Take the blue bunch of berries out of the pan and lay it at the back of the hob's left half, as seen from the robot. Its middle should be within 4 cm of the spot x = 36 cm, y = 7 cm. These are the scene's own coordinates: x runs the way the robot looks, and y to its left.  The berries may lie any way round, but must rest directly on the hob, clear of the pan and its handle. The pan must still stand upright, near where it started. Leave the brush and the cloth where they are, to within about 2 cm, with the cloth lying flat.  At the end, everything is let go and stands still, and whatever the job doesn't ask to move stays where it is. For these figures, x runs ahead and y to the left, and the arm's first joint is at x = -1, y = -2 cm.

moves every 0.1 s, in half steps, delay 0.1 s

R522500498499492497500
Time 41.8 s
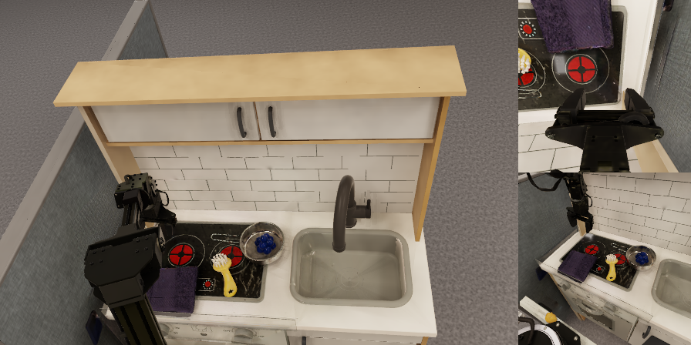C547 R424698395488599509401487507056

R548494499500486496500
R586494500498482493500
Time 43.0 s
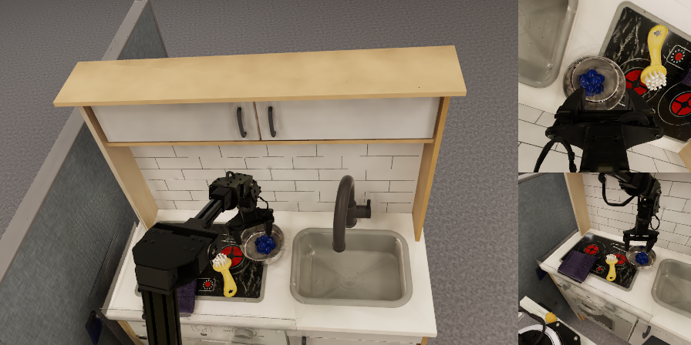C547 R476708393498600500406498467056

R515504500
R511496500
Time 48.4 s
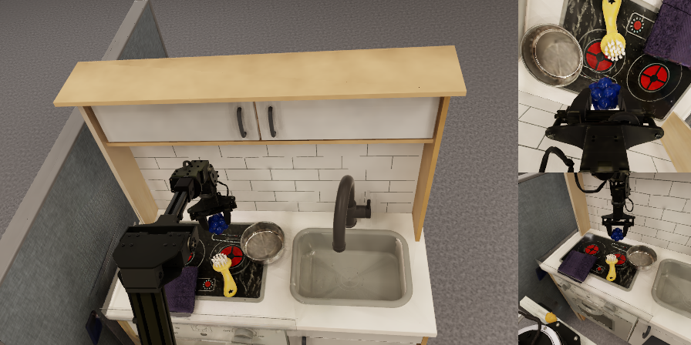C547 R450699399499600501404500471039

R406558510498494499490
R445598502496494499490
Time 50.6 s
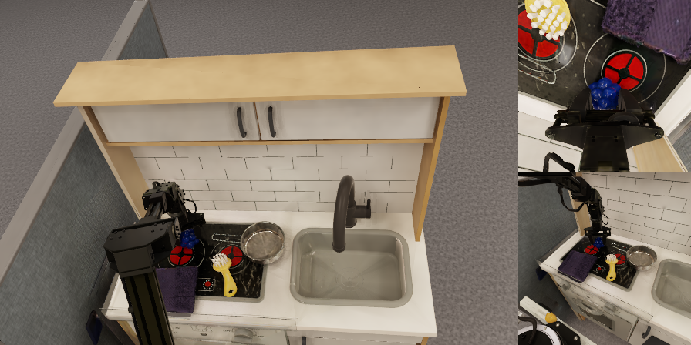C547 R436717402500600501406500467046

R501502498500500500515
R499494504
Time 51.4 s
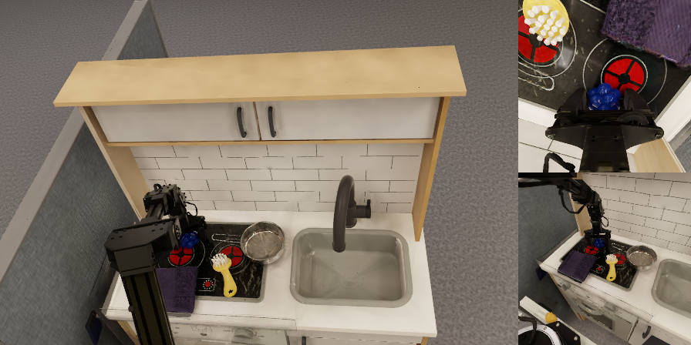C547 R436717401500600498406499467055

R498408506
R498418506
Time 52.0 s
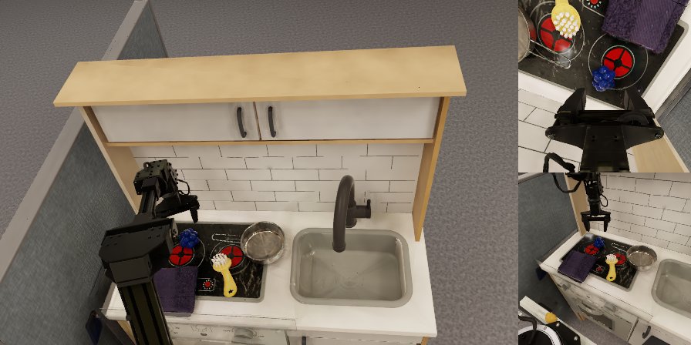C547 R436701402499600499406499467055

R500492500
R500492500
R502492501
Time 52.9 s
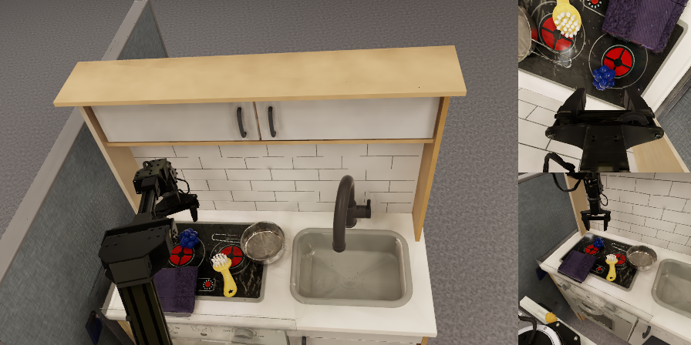C547 R436701402499600499406499467055

hold
hold
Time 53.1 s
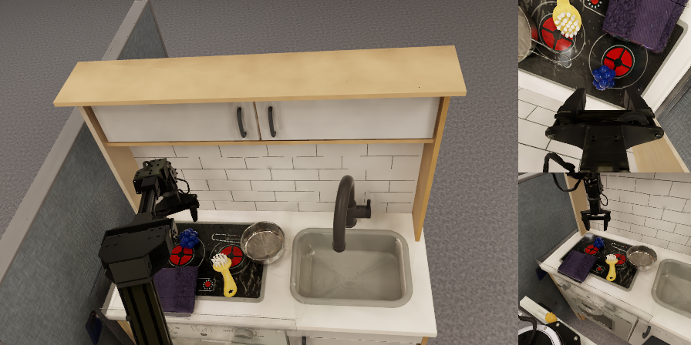C547 R436700402499600499406499467055

hold
hold
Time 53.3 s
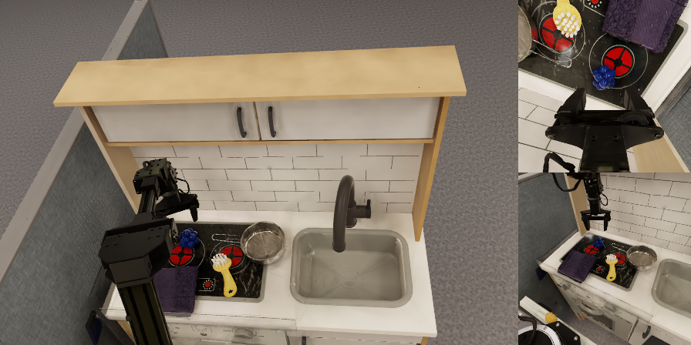C547 R436700402499600499406499467055

hold
hold
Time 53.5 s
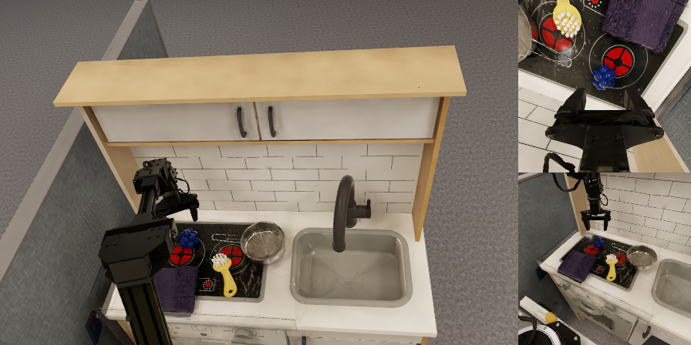C547 R436700402499600500406499467055

hold
hold
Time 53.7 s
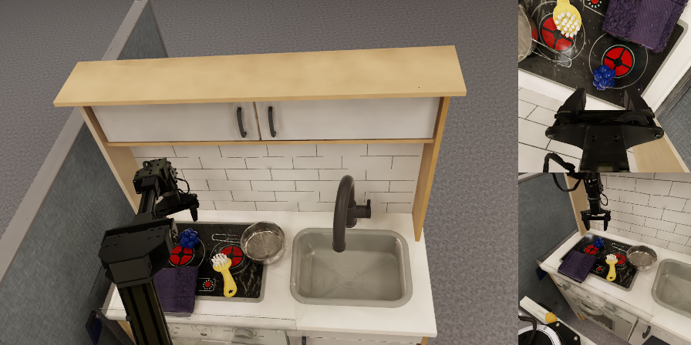C547 R436700402499600500406499467055

hold
hold
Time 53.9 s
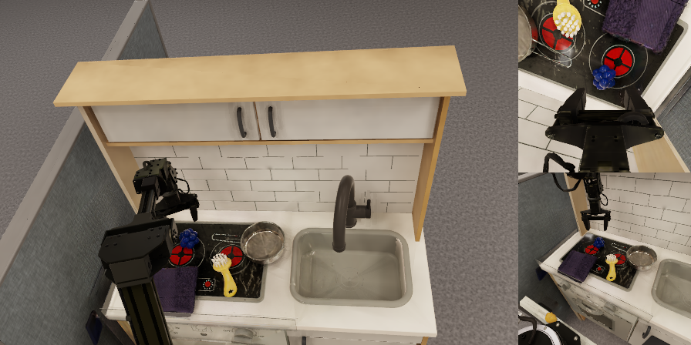C547 R436700402499600500406499467055

done
